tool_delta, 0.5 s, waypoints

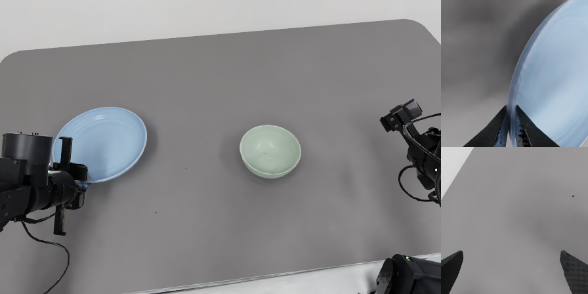R 351 467 359, 17 58 80, 61 58 -55, 89. L -267 540 303, 7 81 58, 10 -59 80, 5. Camera 612, 0 81 58, 100 0 0

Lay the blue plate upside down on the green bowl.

R500500500500500500501 L500505498498500500495
